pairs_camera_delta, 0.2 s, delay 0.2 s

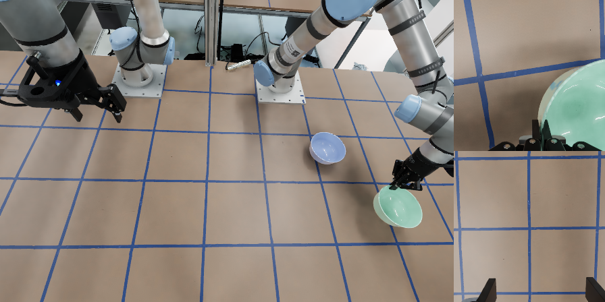R -311 -77 522, -7 52 85, -100 -2 -7, 88. L 608 130 775, -10 68 73, -8 73 -68, 4. Camera 820, 8 -48 -87

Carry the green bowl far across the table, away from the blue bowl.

L: position x=+0 y=+0 z=+0 grip=-3
